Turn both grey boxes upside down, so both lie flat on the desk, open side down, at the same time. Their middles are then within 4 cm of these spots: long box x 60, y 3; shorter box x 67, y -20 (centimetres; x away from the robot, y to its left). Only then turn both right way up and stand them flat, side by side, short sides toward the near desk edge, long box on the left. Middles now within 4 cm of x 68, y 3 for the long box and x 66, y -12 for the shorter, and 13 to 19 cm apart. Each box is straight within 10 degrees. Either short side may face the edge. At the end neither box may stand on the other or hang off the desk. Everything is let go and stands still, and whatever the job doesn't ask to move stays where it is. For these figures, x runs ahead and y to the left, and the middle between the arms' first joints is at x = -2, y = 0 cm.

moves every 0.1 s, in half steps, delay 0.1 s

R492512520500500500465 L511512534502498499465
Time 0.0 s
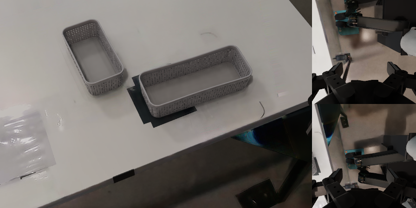C557 R554647317497600502527502404085e589582200 L435652276501600494529494404085e469581165

R484526541500498500465 L521524569503498497465
R471544569500498500466 L534540615504496495466
R461560589498496499480 L549556648502494492482
R452572603496496499494 L555566671500492492500
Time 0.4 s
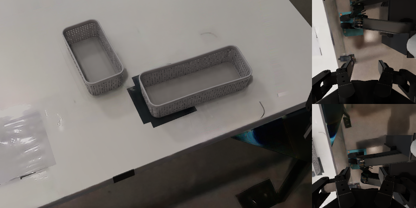C557 R552651324496600505527506404050e587579207 L439656289501600501530500405050e467577175

R448576610494494498500 L559570680499492489500
R445576615494494498500 L558570682499492489500
R442574616496494499500 L558568682499492489500
R442572616496492499500 L556564682499492489500
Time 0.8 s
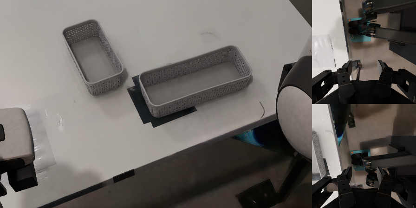C557 R546661340497600505529505404050e581574224 L446665314504600503533501406050e462573197

R443572614496492499500 L557562680502492488500
R445572615496492499500 L557562680503492489500
R445572615498494499500 L557564680503492489500
R446572617498494499500 L559564679503492489500
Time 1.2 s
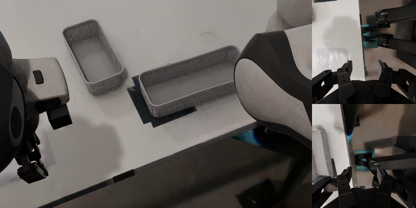C557 R539671355497600504531505405050e576573243 L453673338507600506536503407050e457576220

R446572617498494499500 L559564680503492489500
R446574617498492499500 L559564680503492489500
R446574617501492498500 L556566682503492490500
R448574616501492498500 L556566684505492491500
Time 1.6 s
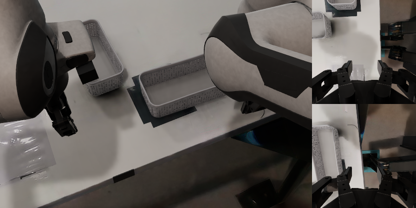C557 R533679368497600504532505405050e571576258 L460680359512599508538503408050e455584239

R449574614501492498500 L553568685505492491500
R456566604501492498500 L550566676504492493500
R461560597501494498500 L544562666504492495500
R467550582501494496500 L536554638501494498500
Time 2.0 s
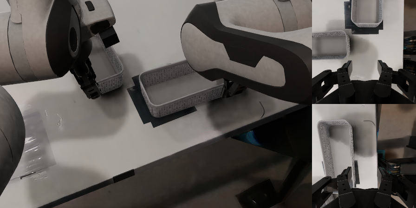C557 R526689383497600504533505406050e565583274 L468689386517598513542505409050e454600260

R470542570501494496500 L528544615500496500500
R479528548501494496500 L514528577
R486518531501494496500 L505516547
R495510517501494496500 L499508525
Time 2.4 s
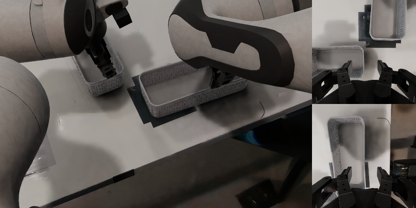C557 R523693390496600505534505406050e563587281 L472693397519597514542505410050e455611269

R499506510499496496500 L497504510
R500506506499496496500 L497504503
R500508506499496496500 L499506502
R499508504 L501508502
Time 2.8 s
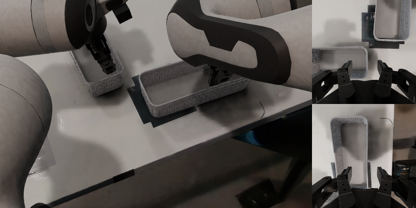C557 R523693390497600505535506406050e562588282 L471693397517598513543505410050e455613270

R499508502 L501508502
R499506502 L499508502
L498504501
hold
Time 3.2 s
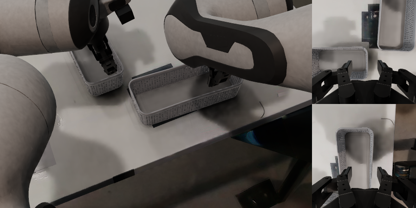C557 R523694391498600504536505407050e562588283 L471694398516598513543504410050e456614271

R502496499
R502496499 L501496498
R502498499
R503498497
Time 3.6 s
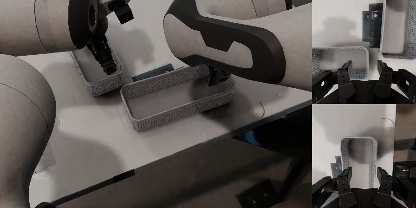C557 R523694391498600504536505407050e562589283 L471694398516598513543505410050e456615271

R503498497
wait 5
R495498490 L491498503507520506500
R489498486 L482498511514542515500
R484498478 L473496519519560520500
R481496473 L470496522522566523500
R478496468 L468498522522570525500
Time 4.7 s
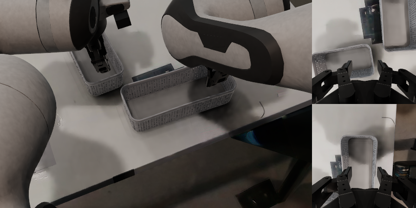C557 R521694390498600504538504407050e561588282 L467693401509598517515516402050e456615271

R479494466 L466500521519570527500
R479492466 L467502519517570528500
R479492466 L467500519517570528500
R479492466 L468500522516572530500
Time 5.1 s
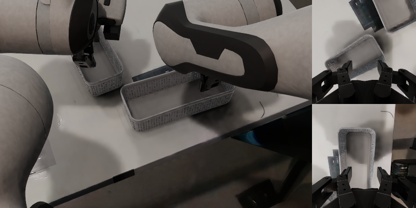C557 R518694387498600504538504408050e560588281 L463693404502597523481523404050e455615271

R481494467 L468502522514572531500
R482494470 L469502520511570533500
R483494472 L468502522511570533500
R483494474 L468502522511570534500
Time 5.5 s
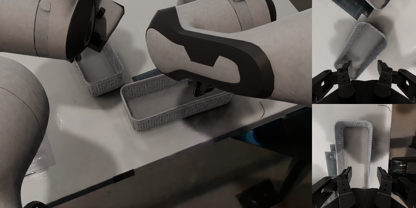C557 R515693383499600503538503408050e560587279 L458692407494595529445521419050e454615271

R484496476 L468504524508570536500
R484496476 L468506524506570537500
R485496479 L470506524506568537500
R491496483 L480508519505548525500
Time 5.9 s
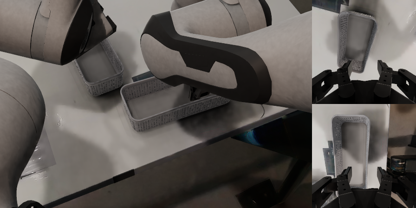C557 R513693381499600503538503408050e560586278 L453691410486593535417509445050e453615271

R493496488 L490510514502528513500
R497496491504504501500 L496510507501514504500
R498496493504504501500 L498510508502508501500
R498496493504504501500 L498508508502506499500
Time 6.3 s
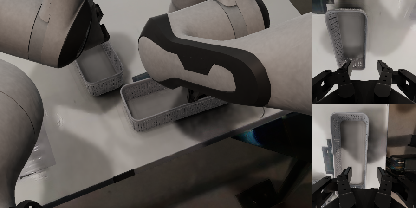C557 R512693380499600503538503408050e560586278 L451691411485592537412504453050e453615271

R498496493504504501500 L498508508502506499500
R498498493 L498508506
R497498495 L499508504
L499504502
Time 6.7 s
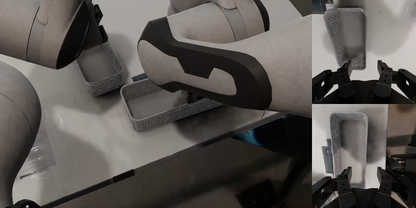C557 R512693379499600504537504407050e560585277 L451692412486591538411505455050e452615271

hold
R503500503
R503502505
R503502505
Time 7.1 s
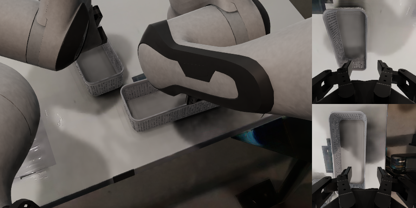C557 R512692379498600504536505407050e560585276 L451693412486591538411505456050e452616271

hold
hold
hold
hold
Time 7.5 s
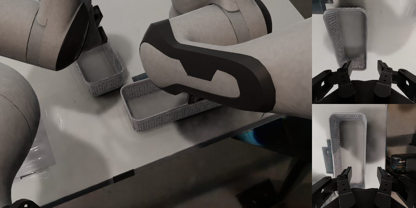C557 R512692379498600504536505407050e560585277 L451693412486591538411505456050e452616271

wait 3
R499536504500502500500 L500532500
R500570506 L499566502500496500500
R500598506500504500500 L499596502
R501616504 L501616504
R501606504 L502608507
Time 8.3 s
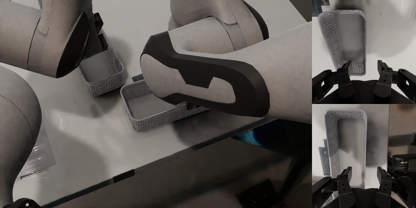C557 R512704379498600505536505407050e559588280 L451704411486592538410505456050e451619273

R500588506 L502592507
R502554507 L503558509
R502530507 L503530509
R502510507500504500460 L503510511501496502460
